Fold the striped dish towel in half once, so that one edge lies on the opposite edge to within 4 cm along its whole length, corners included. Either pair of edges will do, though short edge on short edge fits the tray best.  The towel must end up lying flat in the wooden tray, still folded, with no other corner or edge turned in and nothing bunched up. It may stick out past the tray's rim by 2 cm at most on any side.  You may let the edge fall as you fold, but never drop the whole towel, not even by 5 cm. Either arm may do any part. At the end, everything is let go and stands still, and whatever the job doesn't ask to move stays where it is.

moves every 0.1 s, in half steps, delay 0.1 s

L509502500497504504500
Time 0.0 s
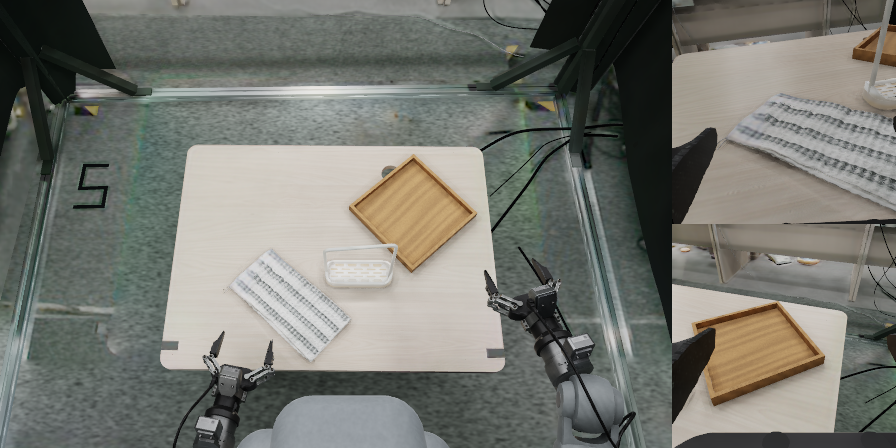C566 R588767349475531592597500526101e599771192 L456801320517528594598499482100e427746166

L521504501494506505500
L546504501489514510488
L564504501485520514488e460514523
L588504505478528523476e450536539
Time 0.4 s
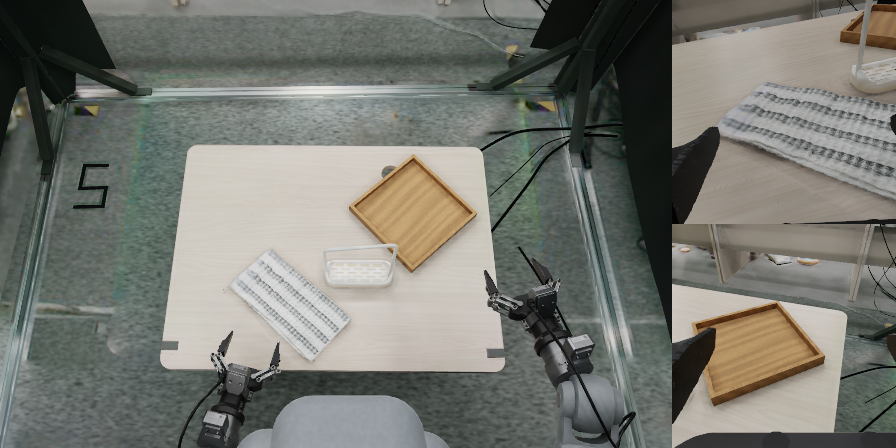C566 R588767349475531592597500526100e599771192 L462804320521536591597503476095e425748168

L606506504473534527482
L618498507474536524473
L621502508474536524482
L599492517489528517479
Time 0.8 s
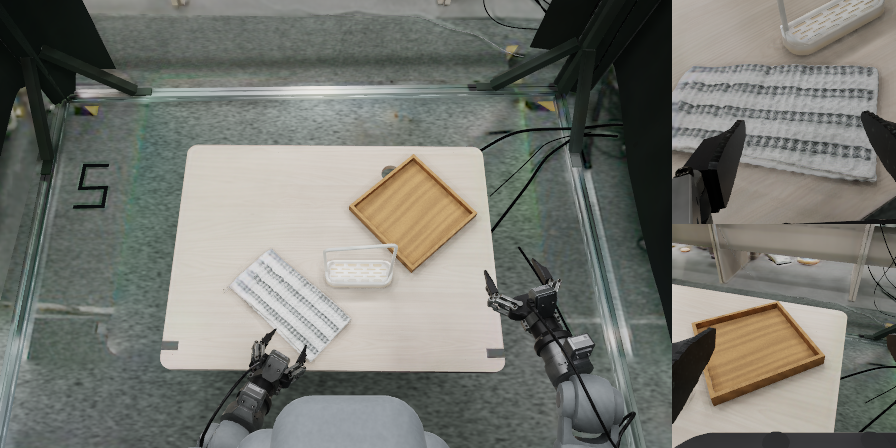C566 R588767349475531592597500526100e599771192 L481809319531560574587514452066e419760179

L553482520502514504487e616560499
L513496507498500496492e558516490
L496502505
hold
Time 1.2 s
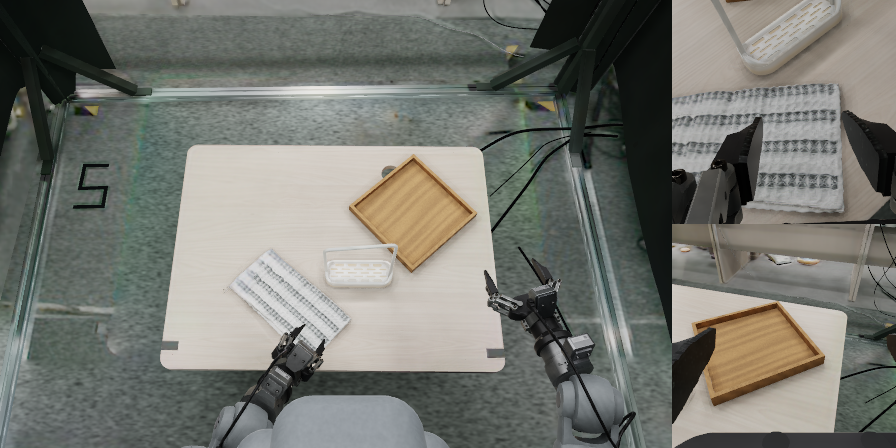C566 R588767349475531592597500526100e599771192 L491807321535563569581516444049e431772184

hold
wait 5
L509512500501504502495
L516524501501506502495
L524534499500510500500
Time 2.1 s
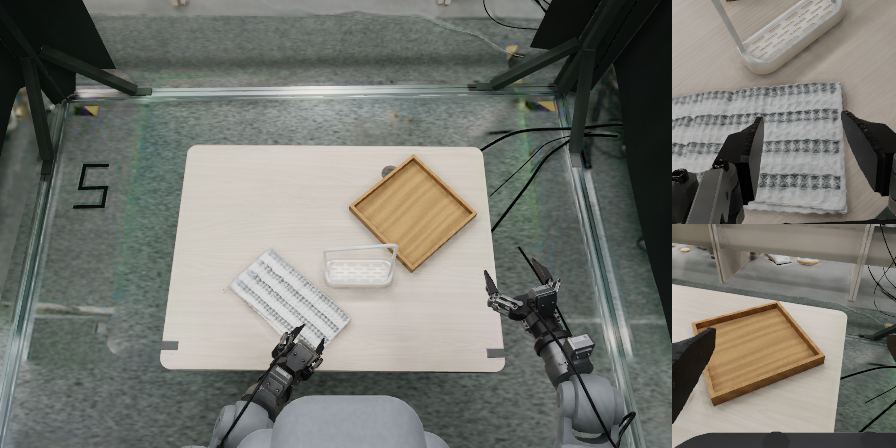C566 R588767349475531592597500526100e599771192 L491809322535563569581517443047e431773184

L524534499502510499500
L523532497502508499500
L521528496500506500500
L517522498500506500500
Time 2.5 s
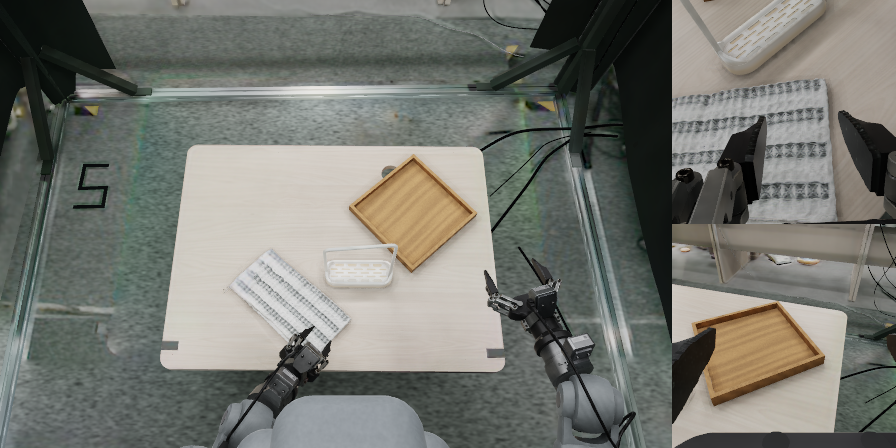C566 R588767349475531592597500526100e599771192 L495815322539562568577518439044e430774186

L511512499
L508510498500504500500
L511510499
L513512498500504500500
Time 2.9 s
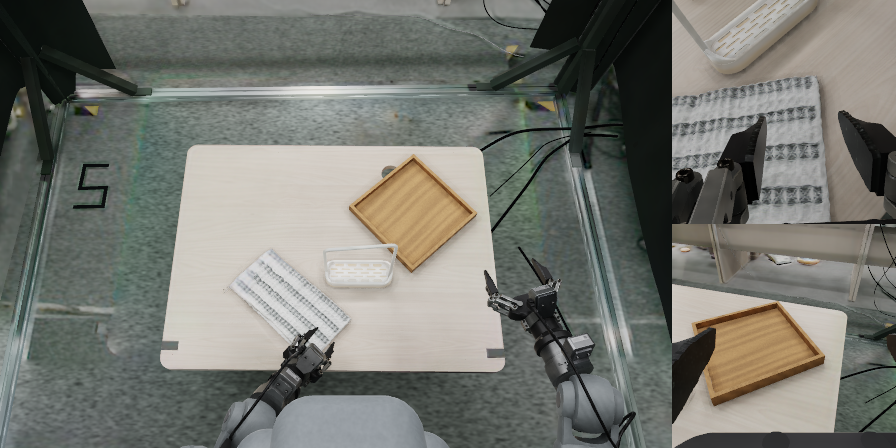C566 R588767349475531592597500526100e599771192 L497818322541562567576518437044e430775187

L513512498500506500500
L511510499
L506506499e506502499
L505502497
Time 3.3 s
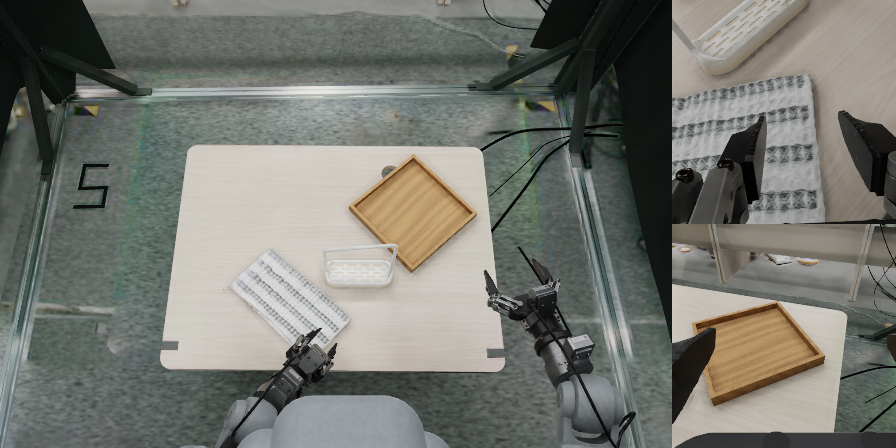C566 R588767349475531592597500526100e599771192 L499820322542562566574518435044e429776188

hold
hold
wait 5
L504496503502500499500e486502507
L512486510504502495500e450504530
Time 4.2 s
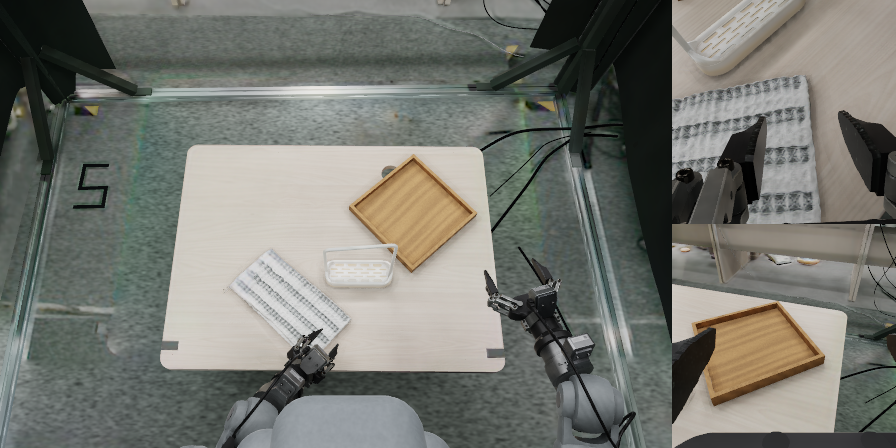C566 R588767349475531592597500526100e599771192 L499820322542562566574518435044e428776189

L521480510505504493500e410504557
L516488505e385496579
L504506494499502503500e385486586
L491518487495502507500e402480577
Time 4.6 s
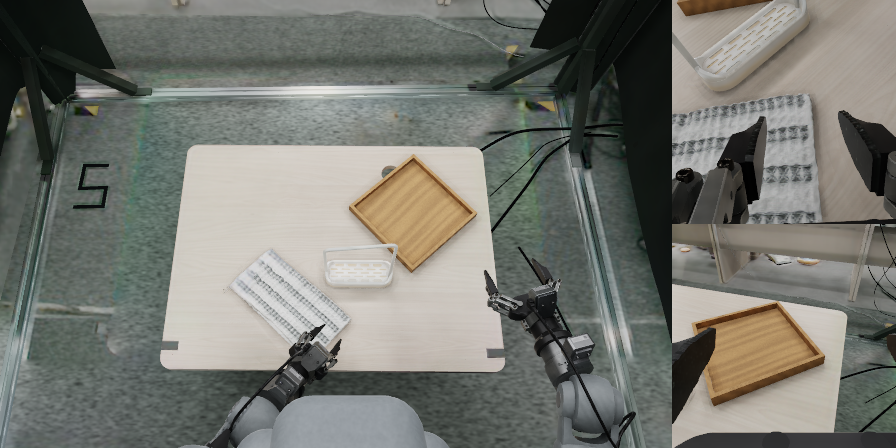C566 R588767349475531592597500526100e599771192 L501818323544559568575517436044e413775198

L491518487495502507500e437484552
L497506495e473492525
L503500496
hold
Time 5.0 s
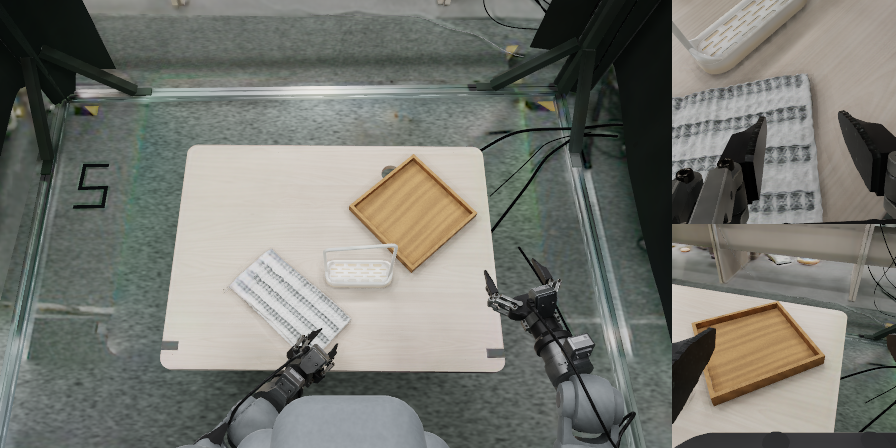C566 R588767349475531592597500526100e599771192 L499820322542562566574518436044e401772208

L504498498
L504498498
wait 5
Le478494523
Le460486545
Le454484555
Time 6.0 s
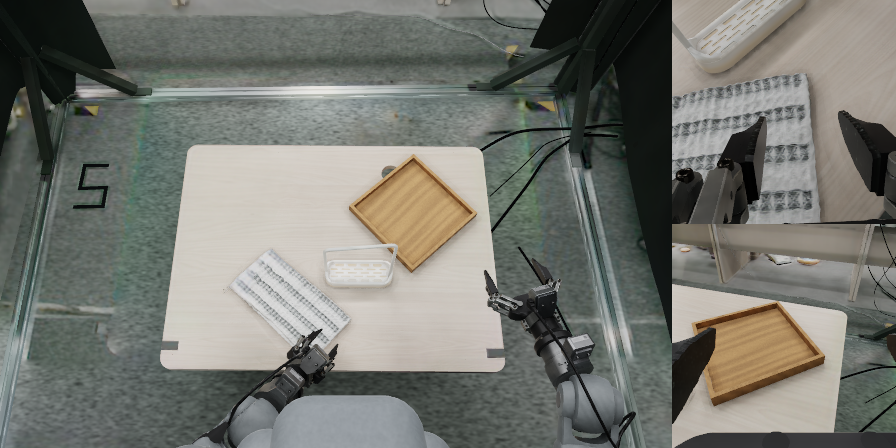C566 R588767349475531592597500526100e599771192 L499820321542563566574517436044e399772210

Le454482559
Le451478568
L496502500e451474575
L495504498e451470579
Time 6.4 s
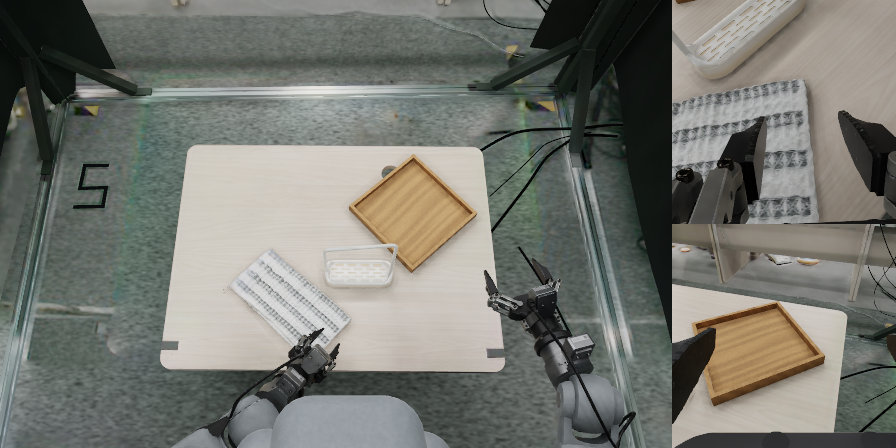C566 R588767349475531592597500526100e599771192 L500820322543562566574518435044e391769220

L493506499e452468583
L490506498e455466584
L488506499e459462586
L488508499e464462588
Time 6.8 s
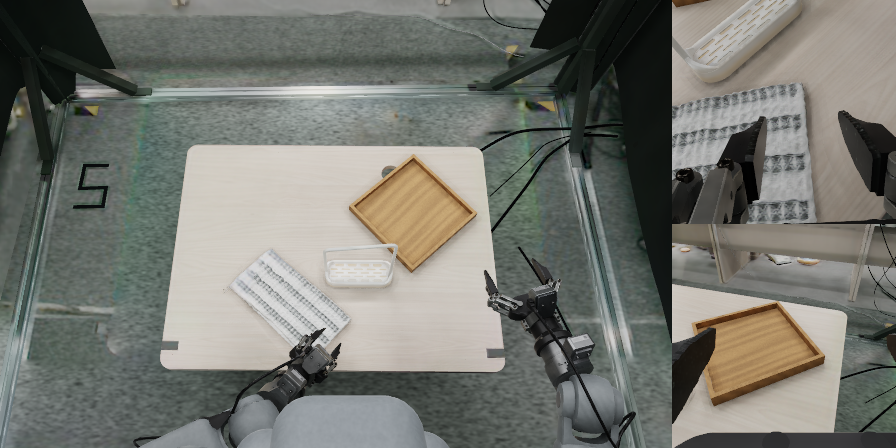C566 R588767349475531592597500526100e599771192 L501819322544562566574517435044e385765232

L488508499e469460588
L486508498e471458589
L484508499e476456589
L485508501e481456591
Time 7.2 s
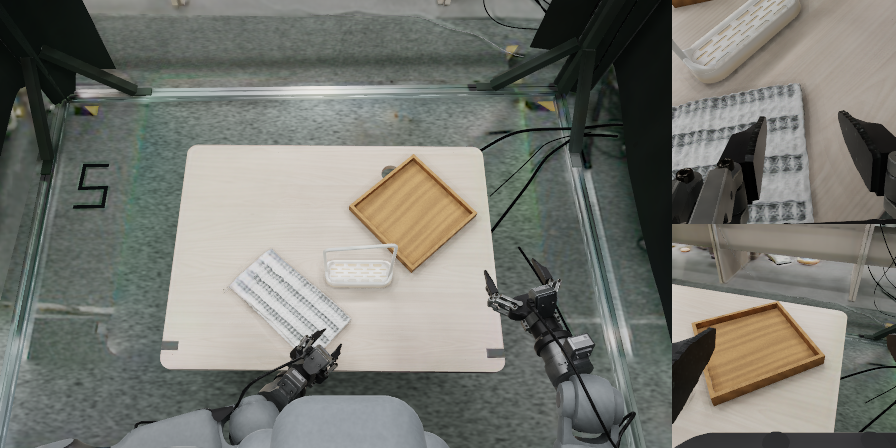C566 R588767349475531592597500526100e599771192 L501819321544561566574517434044e381760246

L485506501e486454590
L485508501e490454590
L485508501e495452590
L485506501e499450590
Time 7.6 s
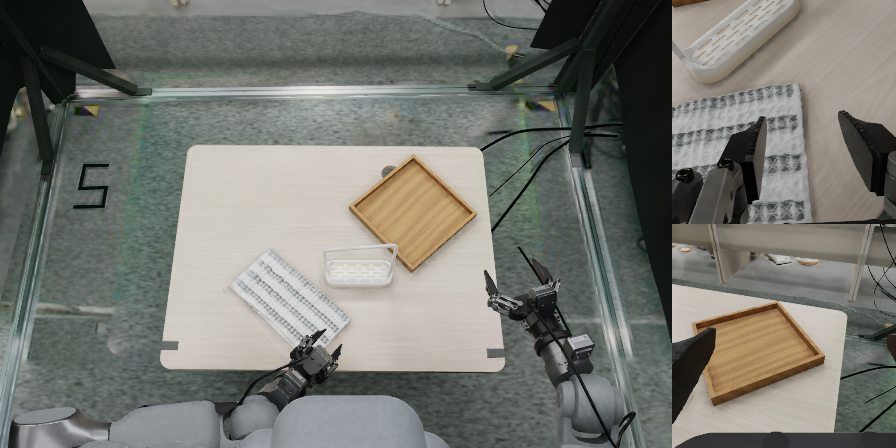C566 R588767349475531592597500526100e599771192 L501819321544562565574517434044e379755259

L483506502e503448593
L486506503e508448595
L487504502
L487504502
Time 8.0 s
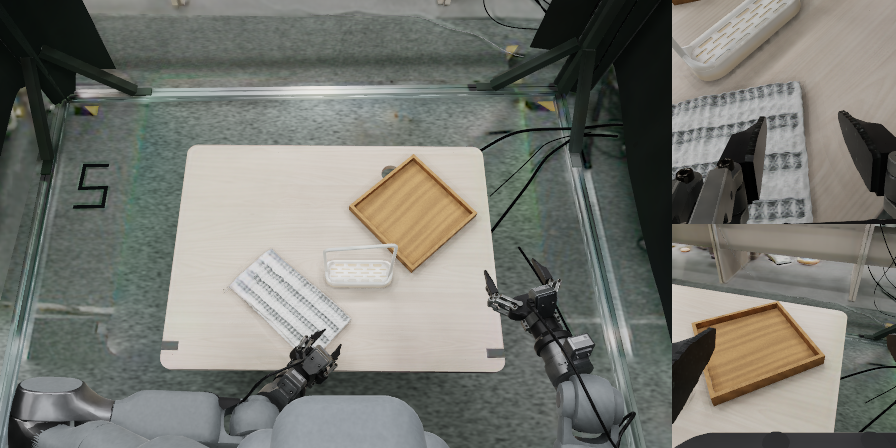C566 R588767349475531592597500526100e599771192 L501820321544562565574517435044e379749271

L487506502
L492504502
L494502501
hold
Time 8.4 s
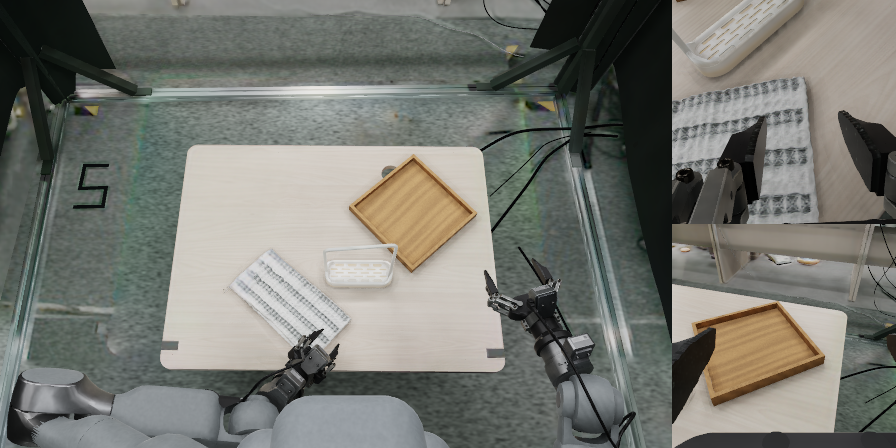C566 R588767349475531592597500526100e599771192 L500820321543562566574518435044e380747274

hold
hold
hold
hold
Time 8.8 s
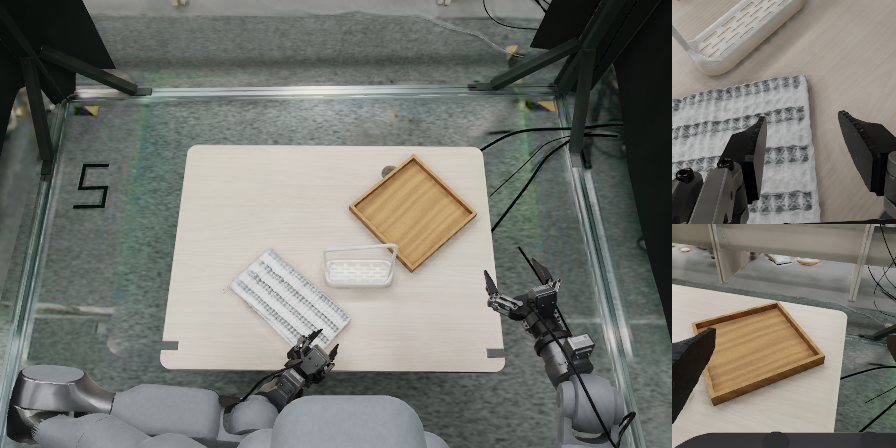C566 R588767349475531592597500526100e599771192 L499820321542562566574518435044e380746275

hold
L500506500496500505500
L500512500489498510500
L504508503489498510500
L506502504488498508500
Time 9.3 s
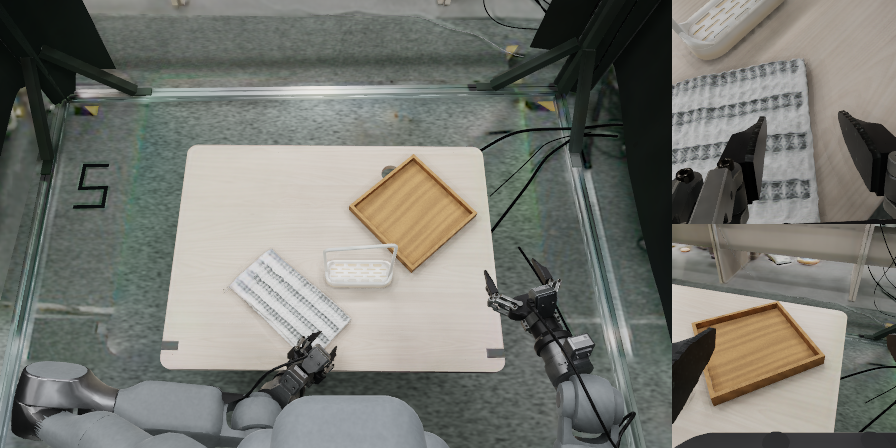C566 R588767349475531592597500526100e599771192 L498823321539567563574518435044e381747276

L504506503488498508500
L505504506489498510500
L505508504494500505500
L504506507
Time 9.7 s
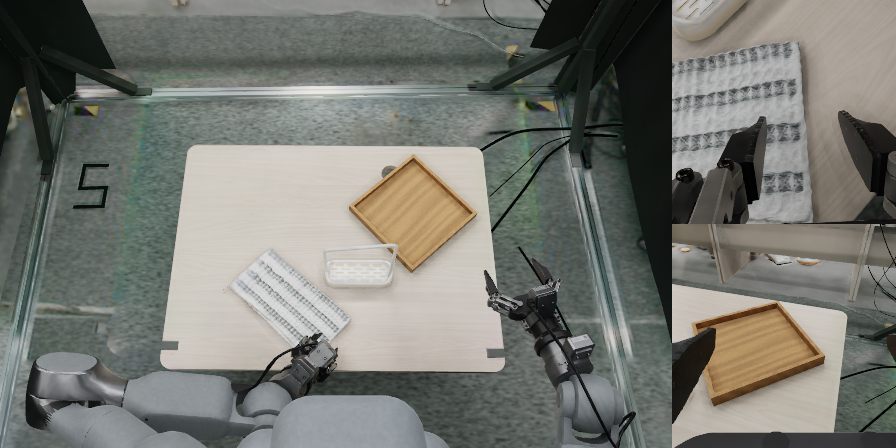C566 R588767349475531592597500526100e599771192 L499825320533576556573517434044e384749280

L497512504e505494513
L496516500e506494515
L498514501
L498514501
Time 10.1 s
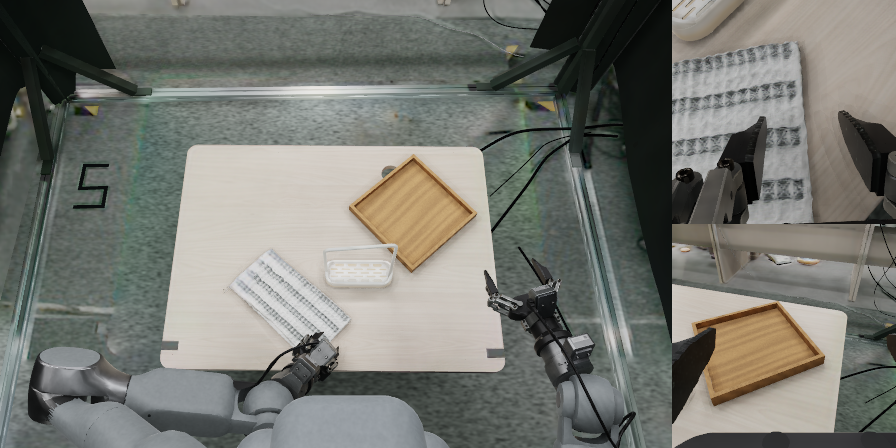C566 R588767349475531592597500526100e599771192 L499827321533576556573517434044e385749282

L500514500
L499516498
L501516497
L501516497
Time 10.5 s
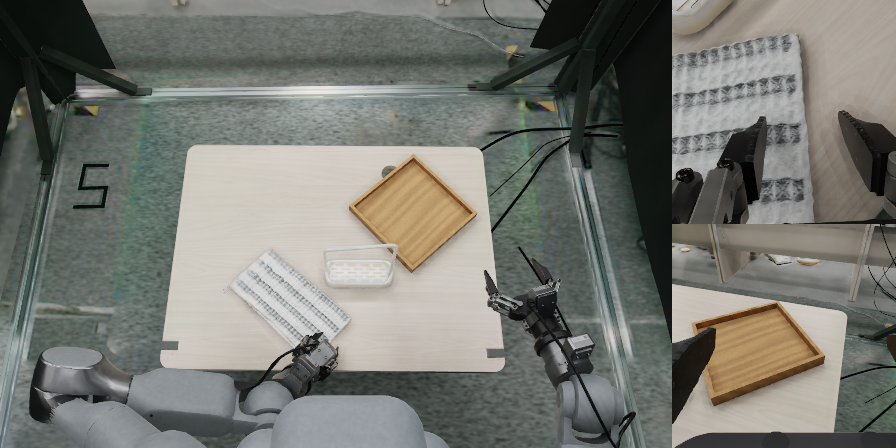C566 R588767349475531592597500526100e599771192 L499830321533576557573517434044e386749283

L501516497
L500500500
L500500500500500500500
hold
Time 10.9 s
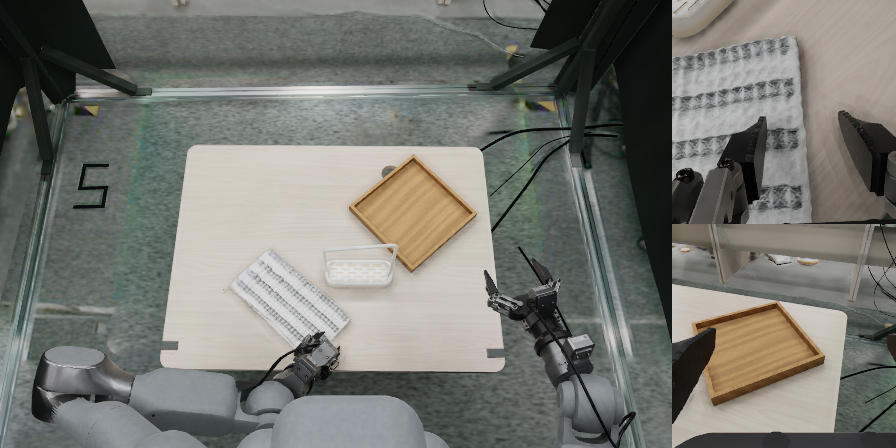C566 R588767349475531592597500526100e599771192 L500830322534575557573517434044e386750283

hold
L499502498500500500460
L499502498500500500460
L499502498500500500467
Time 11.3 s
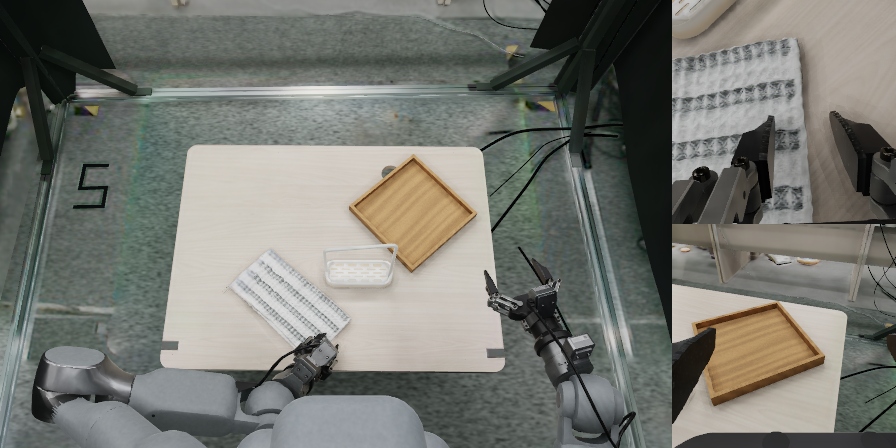C566 R588767349475531592597500526100e599771192 L500830322534575557574517434034e386750283

L499502498500500500486
L499502498500500500492
L500502500500500500492
L500502500500500500492
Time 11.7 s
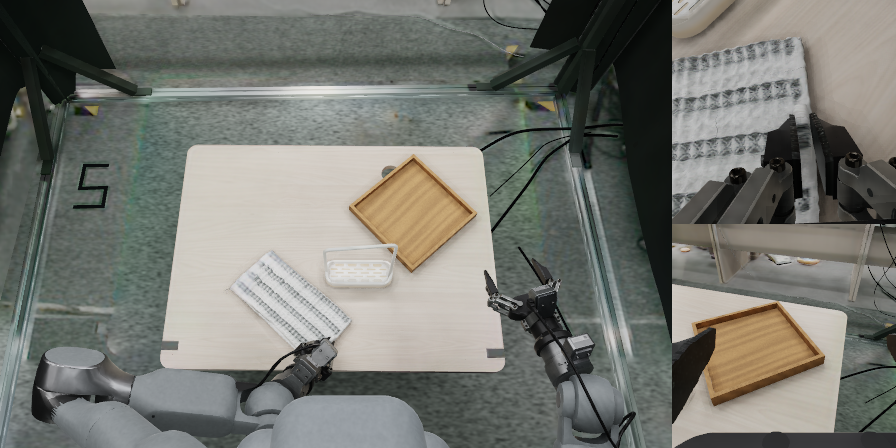C566 R588767349475531592597500526100e599771192 L500830322534574558574517434009e386750283

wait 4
L496484502
L494470505497500499492
L486434516494500496492
L482402530495500494492
L470386547498500492492
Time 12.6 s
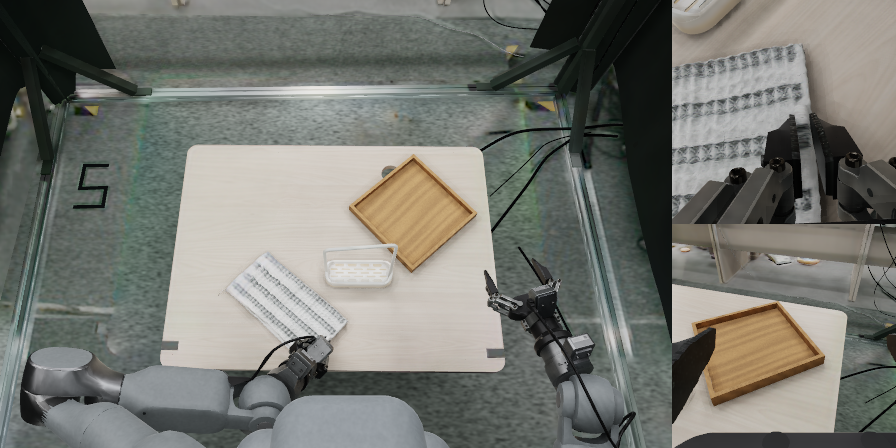C566 R588767349475531592597500526100e599771192 L497824322534578553574513434009e382744281

L462390553497500490492
L446402566499500489492e449398441
L439410574500500491492e456406431
L424432579498498492492
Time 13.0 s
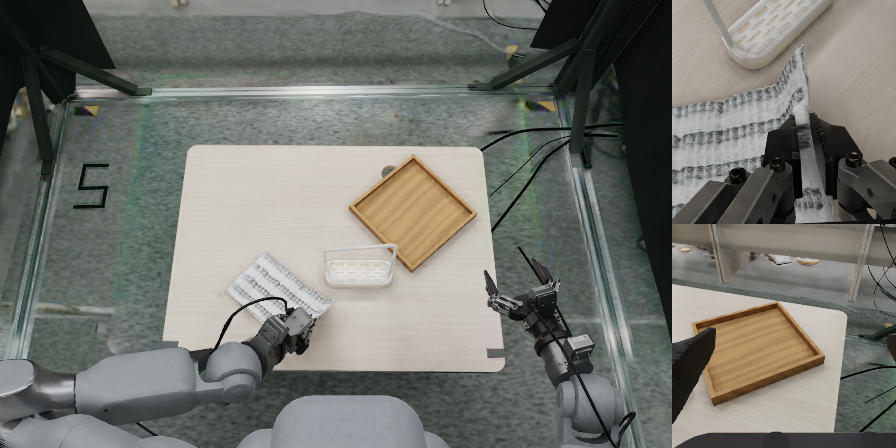C566 R588767349475531592597500526100e599771192 L488806330540578548573505432009e372727271

L420446586498496492492
L410474591496496493492
L411490590495498491492
L406516589496496493492
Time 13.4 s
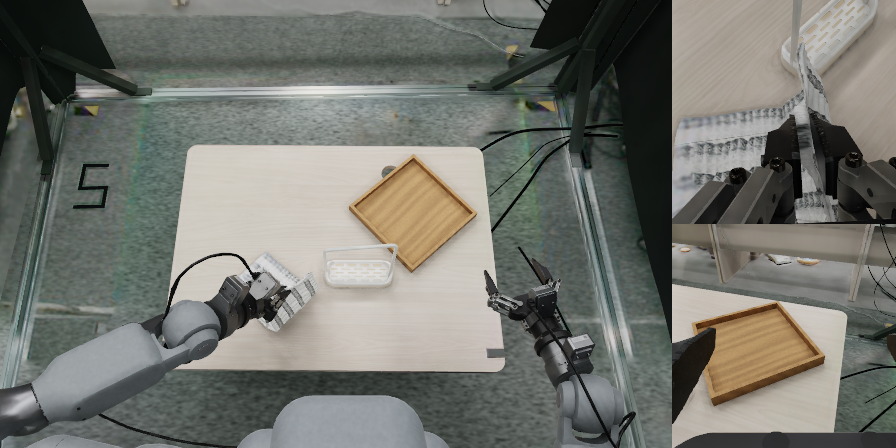C566 R588767349475531592597500526100e599771192 L474799344546577544573496432009e368717259

L410530584496496493492
L422550571494496492492
L427566564492496493492
L443574547493498495492
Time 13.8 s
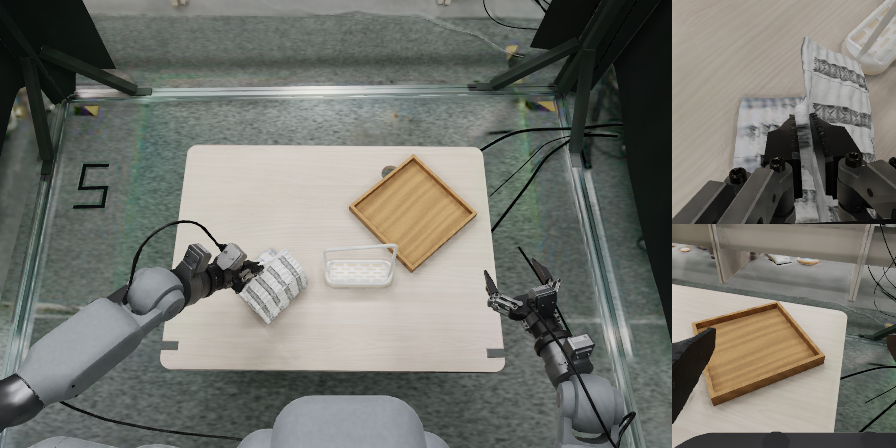C566 R588767349475531592597500526100e599771192 L459806359550576542573488433009e368717259

L451574541493498495492
L469564527494498496492e510508537
L473554523e510506533
L488532513
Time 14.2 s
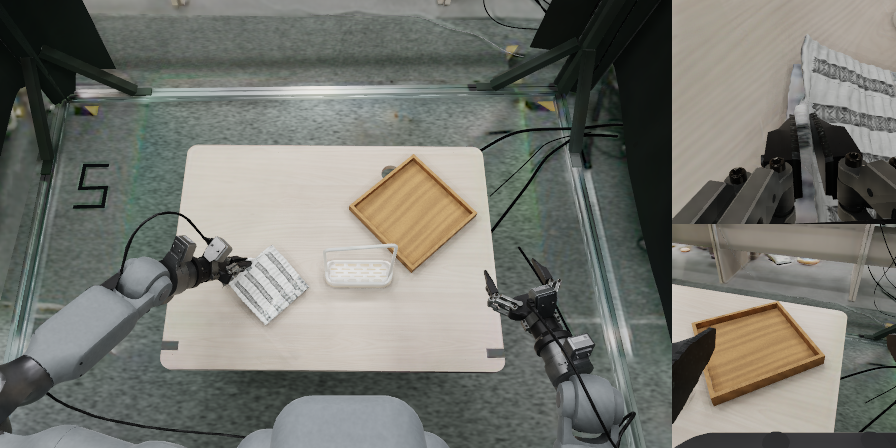C566 R588767349475531592597500526100e599771192 L451820366553576539573483434009e370720266

L493520508
L499508503502502499536
L501502502500502500536
L503500501500500500530
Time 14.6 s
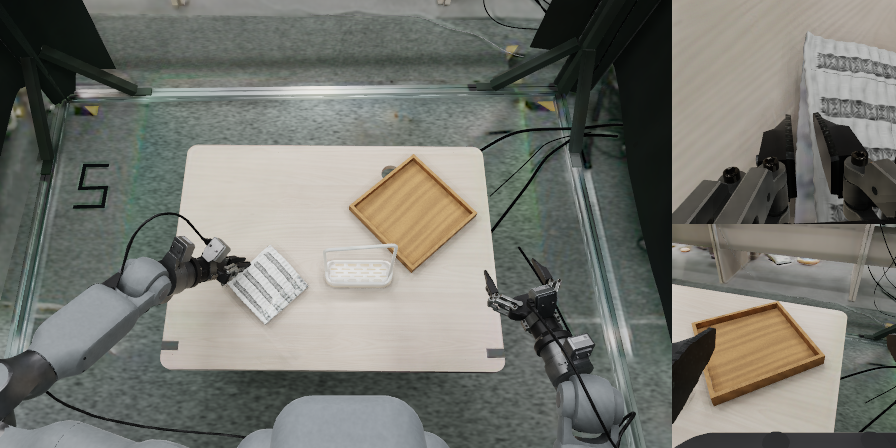C566 R588767349475531592597500526100e599771192 L449824367553576539573483434013e370721268

L505496502502500499511
L505494502
L504496500
L503496501
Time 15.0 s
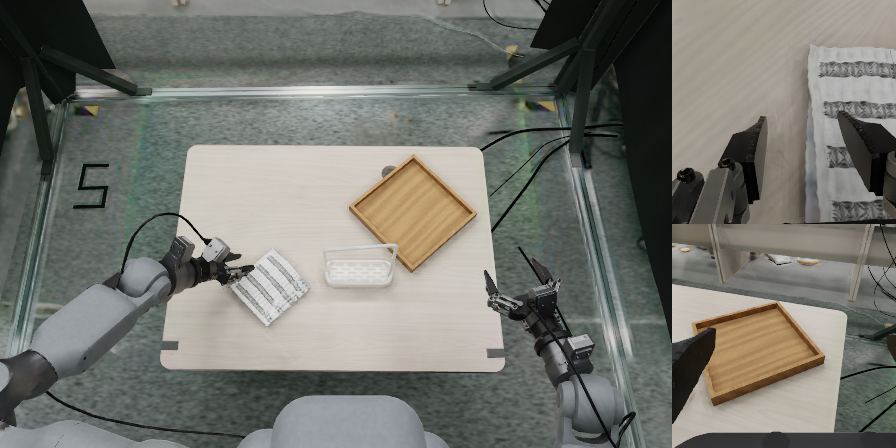C566 R588767349475531592597500526100e599771192 L449824367552576539573483434044e370721269

L503496501
hold
hold
hold
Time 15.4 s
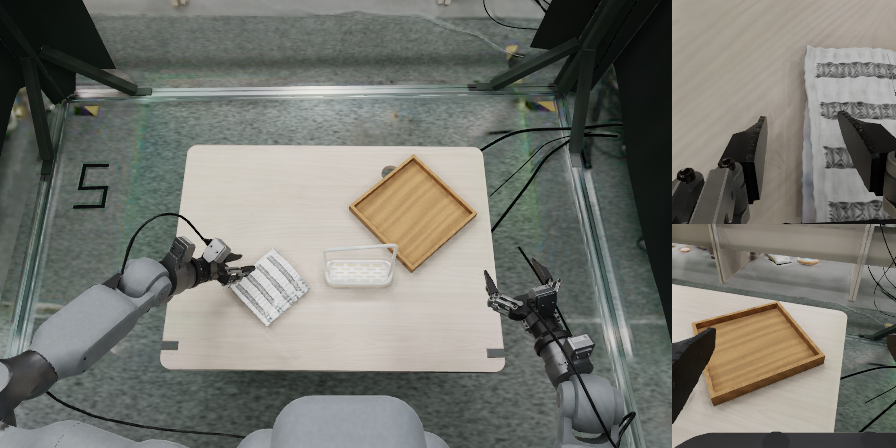C566 R588767349475531592597500526100e599771192 L449824367553576539573483434044e370721269

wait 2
L503502496500506500500
L504506491500512500500
L502508495500508500500
L501510493498508501500
L503512487498512501500
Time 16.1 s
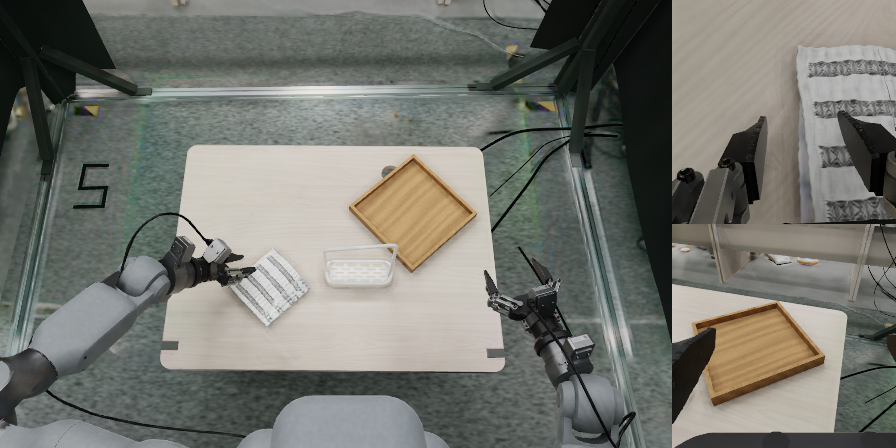C566 R588767349475531592597500526100e599771192 L450824366555575536569483430044e371721269

L500510491500510500500
L498512496
L497516499
L498520496
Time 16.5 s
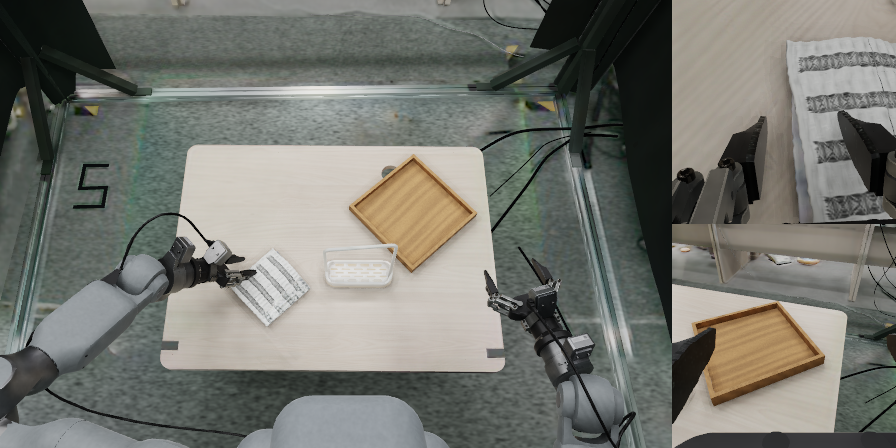C566 R588767349475531592597500526100e599771192 L451825365557575533565483426044e371721270

L498522496
L498520496
L498520496
L496522497
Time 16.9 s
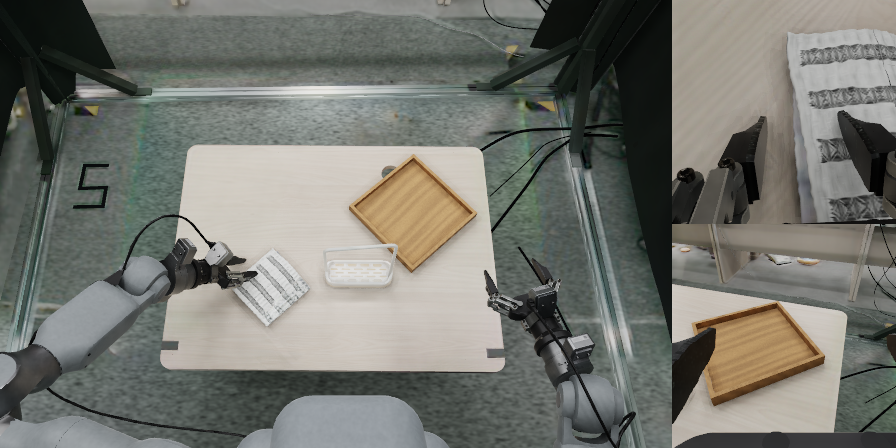C566 R588767349475531592597500526100e599771192 L451828365557575533565483426044e371722271

L497522495
L495524494
L495526494
L500500500500500500500
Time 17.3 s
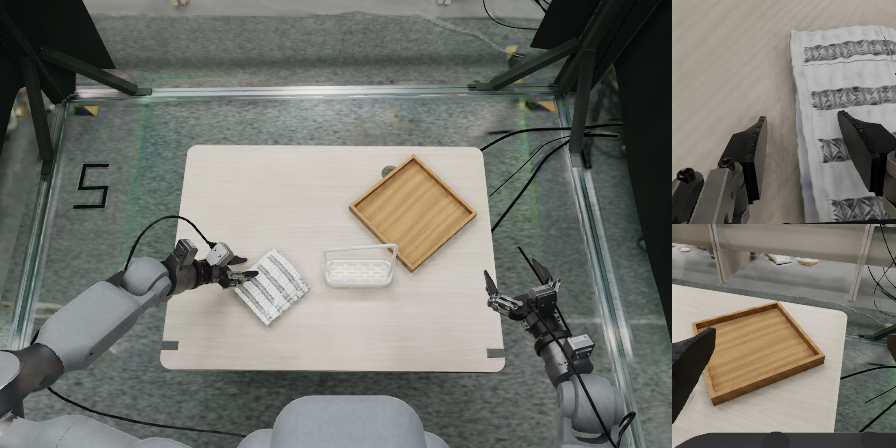C566 R588767349475531592597500526100e599771192 L451829365558574534565483426044e372723272

L500500500
hold
L499504498
L499504498500500500460
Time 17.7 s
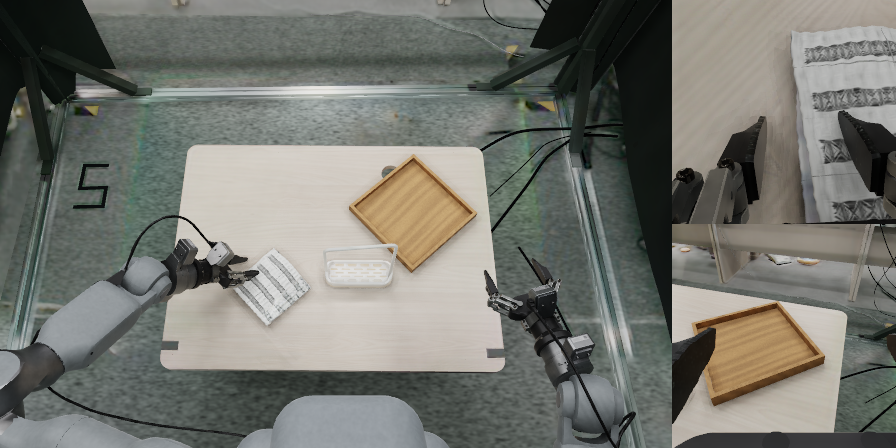C566 R588767349475531592597500526100e599771192 L452829366558574534565483426044e372723272

L499504498500500500460
L497506499498500501466
L496508497498500501486
L498506496498500501491
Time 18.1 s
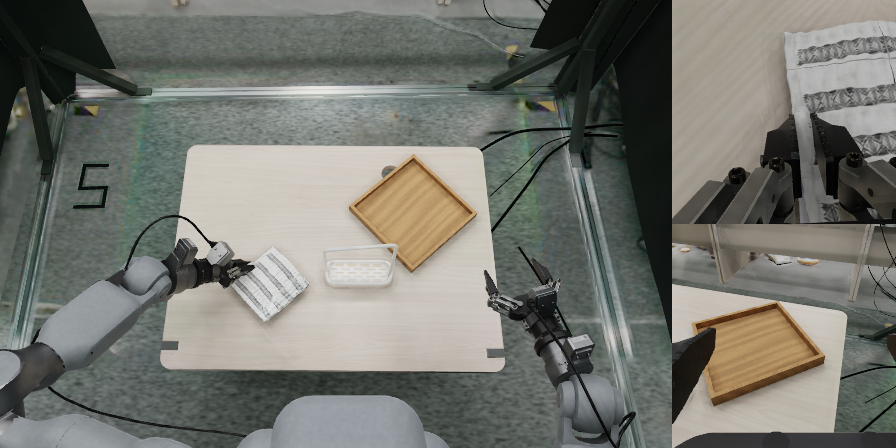C566 R588767349475531592597500526100e599771192 L452829366558574534565483426010e372723272

L498504496500500500491
L498504496500500500491
L499504498
hold
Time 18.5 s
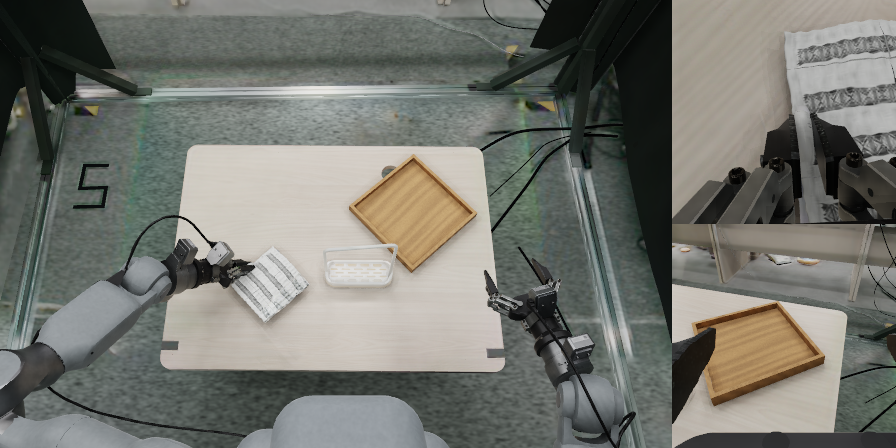C566 R588767349475531592597500526100e599771192 L452829366558574534565483426010e372723272

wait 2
L500488496
L501472493
L504436491498500501491
L510402493498500501491
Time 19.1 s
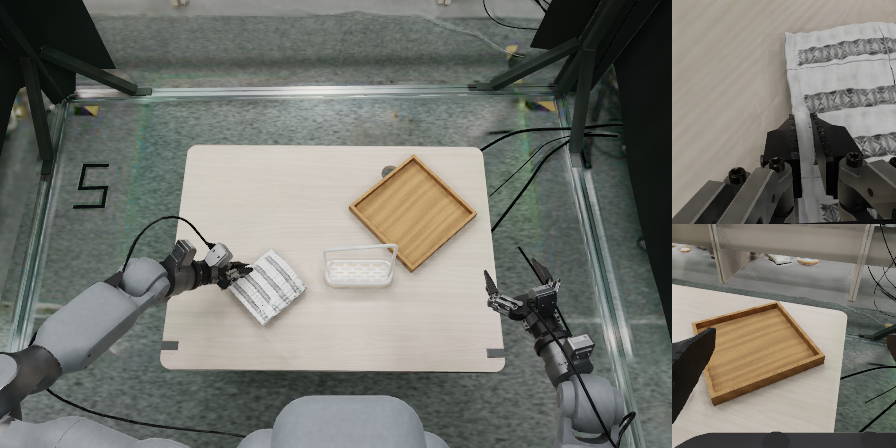C566 R588767349475531592597500526100e599771192 L451828364557575533565483426010e371722271

L515374503
L514368509
L509372513
L506376517
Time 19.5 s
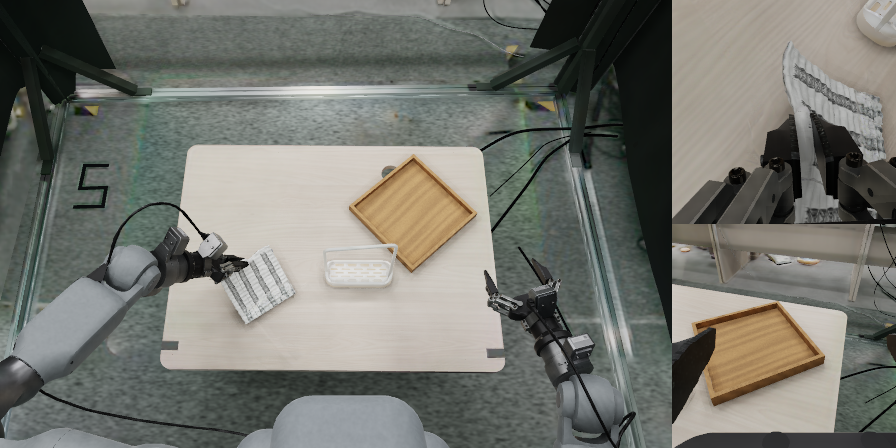C566 R588767349475531592597500526100e599771192 L450810362556577531566481427009e369716264

L506404517
L506430515
L506462508
L506476508
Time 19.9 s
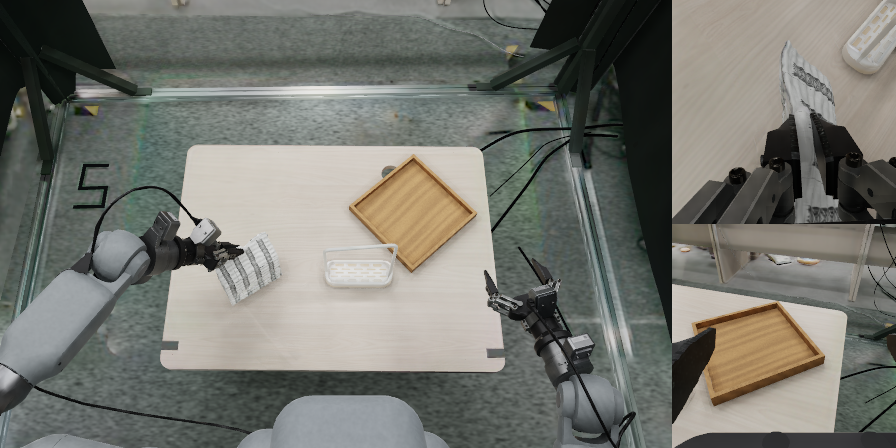C566 R588767349475531592597500526100e599771192 L450794363556576532566482427009e368714260

L507484505
L507486505
L507486505
L507484505
L506488504
